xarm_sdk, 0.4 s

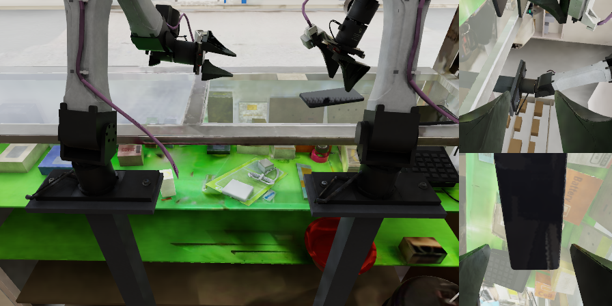R 367 -272 294, -10 33 -94, 97 23 -2, 87. L 338 17 349, 0 -99 -14, 3 -14 99, 48. Camera -415 -5 661, 78 3 -62, 3 -100 -1
right.set_servo_cartesian([367.2, -272.1, 294.3, -178.8, -20.1, 102.9])
right.set_gripper_position(850)
left.set_servo_cartesian([338.2, 16.6, 349.3, 98.3, 1.7, 0.4])
left.set_gripper_position(473)

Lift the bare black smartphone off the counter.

right.set_servo_cartesian([368.4, -267.8, 291.4, -178.9, -20.5, 103.8])
left.set_servo_cartesian([338.1, 16.7, 349.2, 98.3, 1.6, 0.4])
left.set_gripper_position(472)
